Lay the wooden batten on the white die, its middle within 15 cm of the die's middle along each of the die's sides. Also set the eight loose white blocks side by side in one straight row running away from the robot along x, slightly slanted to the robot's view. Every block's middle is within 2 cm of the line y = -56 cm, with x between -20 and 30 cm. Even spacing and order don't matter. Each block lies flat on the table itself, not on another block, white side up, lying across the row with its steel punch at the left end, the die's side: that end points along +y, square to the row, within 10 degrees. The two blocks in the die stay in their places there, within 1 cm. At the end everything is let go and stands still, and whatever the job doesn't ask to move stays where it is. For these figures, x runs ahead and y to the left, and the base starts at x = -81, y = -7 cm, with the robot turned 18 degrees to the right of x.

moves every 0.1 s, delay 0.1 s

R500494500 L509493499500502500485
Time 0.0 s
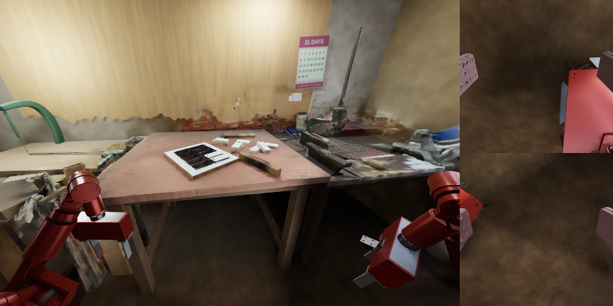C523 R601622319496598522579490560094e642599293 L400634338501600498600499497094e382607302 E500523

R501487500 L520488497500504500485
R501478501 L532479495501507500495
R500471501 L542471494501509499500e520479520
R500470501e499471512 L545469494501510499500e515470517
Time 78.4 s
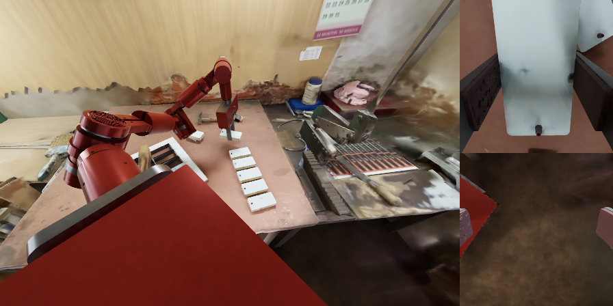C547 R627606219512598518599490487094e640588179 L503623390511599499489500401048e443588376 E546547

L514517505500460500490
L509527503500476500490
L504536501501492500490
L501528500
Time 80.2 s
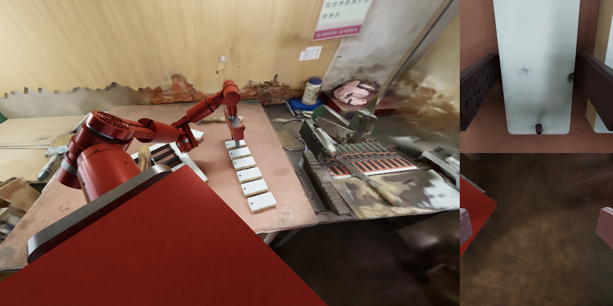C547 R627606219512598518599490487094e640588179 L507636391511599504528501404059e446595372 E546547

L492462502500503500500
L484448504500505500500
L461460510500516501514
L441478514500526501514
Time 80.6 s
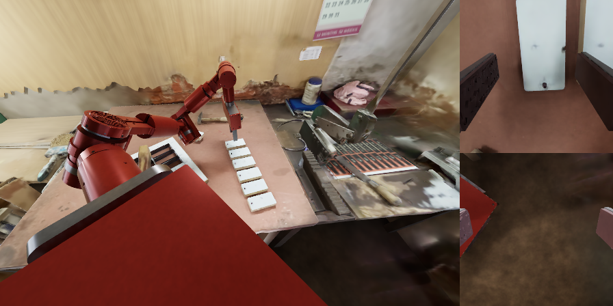C547 R627606218512598518599490487094e640588179 L499620393511599502514501401069e442589375 E546547

L432487516500527502500
L431491516500528502500
L434492515500526502500
L439492514500522502500
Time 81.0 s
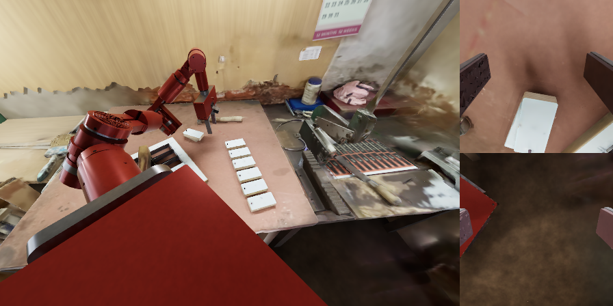C547 R627606219512598518599490487094e641588180 L467615400508600498468501405073e419583377 E546547

L455495510500512501500
L471497506500503500500
L486499502
L497500500
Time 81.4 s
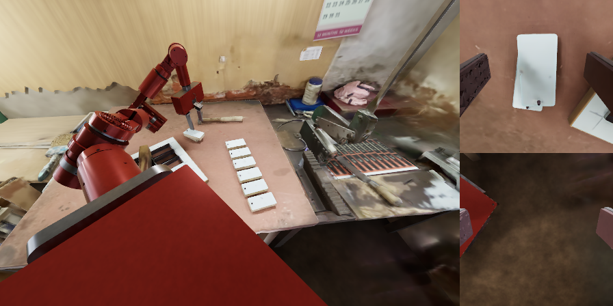C547 R627606219512598518599490487094e640588179 L456614402507600497462500408073e409580375 E546547

hold
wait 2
L496507502501500502500
L493514503501500503500
L489528505502500505500
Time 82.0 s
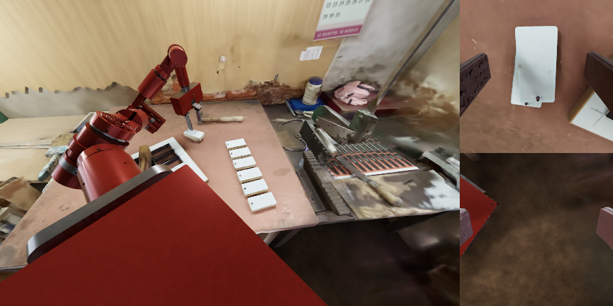C547 R627606219512598518599490487094e640588179 L455617402505600498461500408073e407582374 E546547

L486540506503500507500
L491533503501500504500
L497523500
L499516500
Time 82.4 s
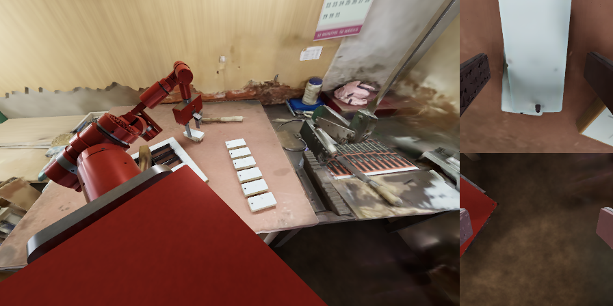C547 R627606219512598518599490487094e640588179 L451631404499600500461500408073e405587371 E546547

L500512500
L500506500500500500460
L500501500500500500460
L500500500500500500460
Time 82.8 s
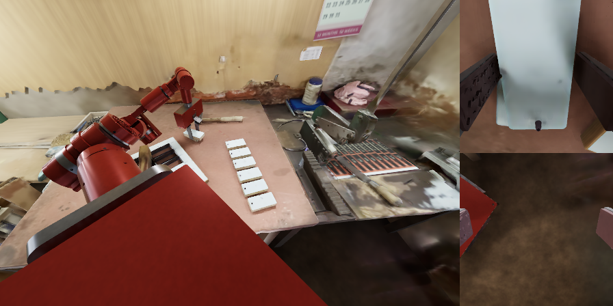C547 R627606219512598518599490487094e640588179 L451634404499600500461500408048e404589370 E546547

L500500500500500500460
L500499500500500500460
L500499500500500500460
hold
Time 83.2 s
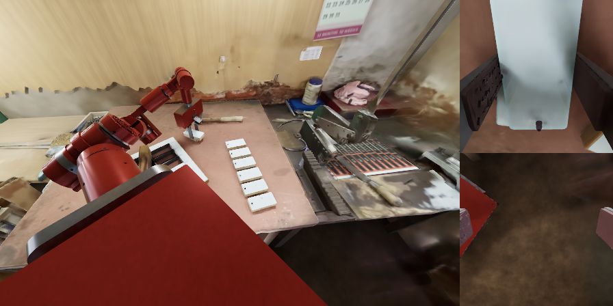C547 R627606219512598518599490487094e640588179 L451634404499600500461500408049e404588370 E546547

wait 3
L500494500
L500488500
L500477500
L500467500
L501474500
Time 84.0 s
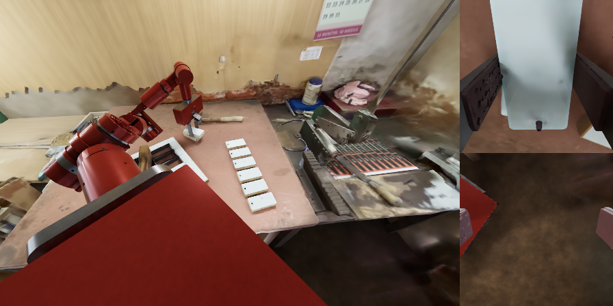C547 R627606219512598518599490487094e640588179 L451624404500600500461500408049e406585372 E546547

L501483500e507495504
L500492500e505499502
L500497501
hold
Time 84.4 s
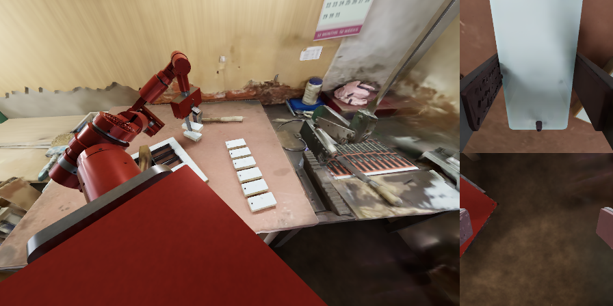C547 R627606219512598518599490487094e640588179 L451621404500600500461500408049e408583374 E546547

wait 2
L508500500
L515500500500499500490
L532500501501491500490
L546500503501485500490
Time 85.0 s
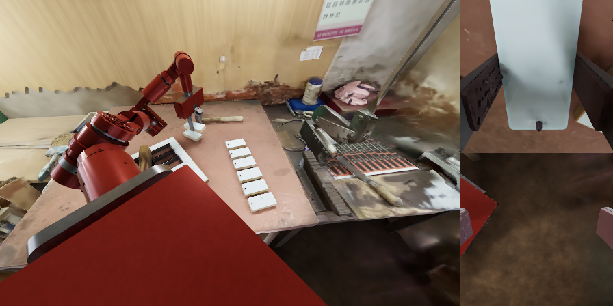C547 R627606219512598518599490487094e640588179 L460621405499600501470500405048e417583376 E546547

L557499503500480499490
L561499503500476499490
L561500503500475500490
L562499503500475500490
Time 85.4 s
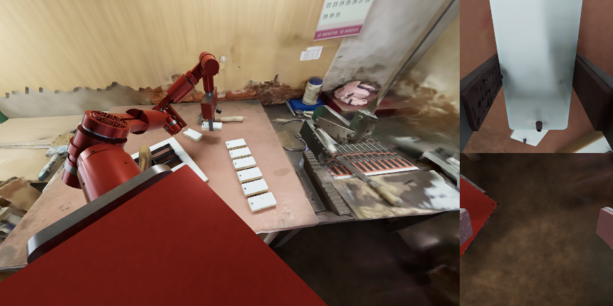C547 R627606218512598518599490487094e640588179 L486622407499600500507500400048e438583377 E546547

L557511502500479500490
L550525501500482500490
L527532501501490500490
L508536500
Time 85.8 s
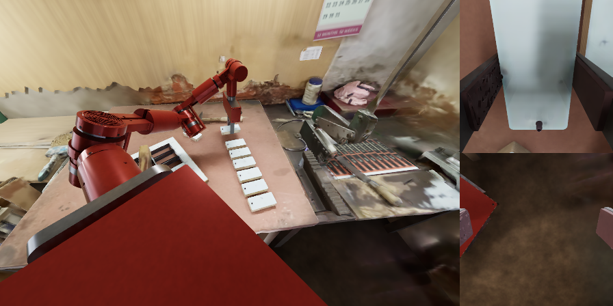C547 R627606218512598518599490487094e640588179 L504630407500600501527501404048e452584376 E546547

L500526500
L500515500
L500506500500500500514
L500501500500500500511
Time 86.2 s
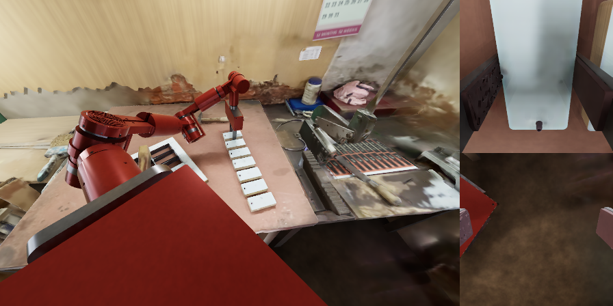C547 R627606219512598518599490487094e640588179 L503639407499600501528501404052e452588374 E546547

L500500500500500500506
hold
hold
hold
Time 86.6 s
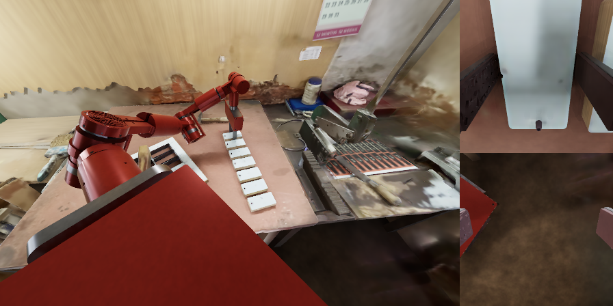C547 R627606219512598518599490487094e640588179 L503639407499600500528501404059e452587374 E546547

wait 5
L500490500
L500481500
L493462500500503499500
L486448500500506499500
L463463500500520498515
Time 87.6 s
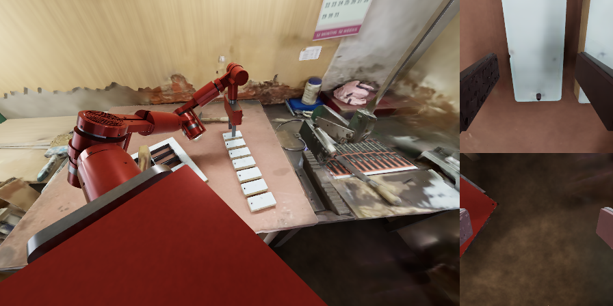C547 R627606218512598518599490487094e640588179 L498623407501600501518500402064e445584377 E546547

L441483499500532497515
L433493498500535497500
L431498498500536497500
L433499498499532497500
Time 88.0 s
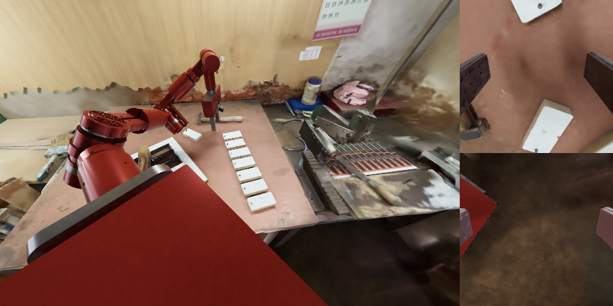C547 R627606219512598518599490487094e640588179 L473620406505600499470501405074e426582378 E546547

L436499498499528498500
L454499499499516499500
L472499499499504500500
L487499499
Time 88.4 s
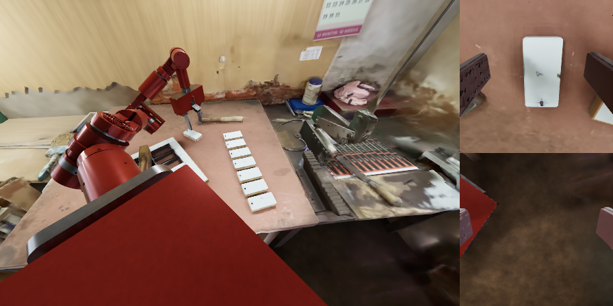C547 R627606219512598518599490487094e640588179 L453619405507600496447500415074e407580375 E546547

L497500500
hold
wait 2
L496506503501500501500
L492514505502500502500
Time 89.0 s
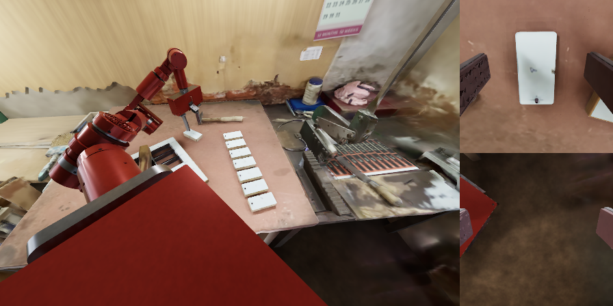C547 R627606219512598518599490487094e640588179 L452620405506600496446500416074e405582373 E546547

L488528507503500505500
L485540510504500507500
L491534506502500504500
L497523501
